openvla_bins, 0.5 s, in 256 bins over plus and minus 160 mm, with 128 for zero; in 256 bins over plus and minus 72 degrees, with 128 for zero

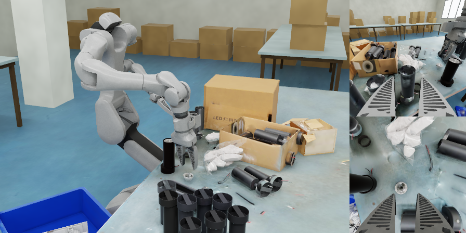R 59 199 1653, 14 86 49, 77 22 -60, 53. L 9 -28 1991, 65 63 -42, -68 25 -68, 65. Camera 850, 0 -94 -34

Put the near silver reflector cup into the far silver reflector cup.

done
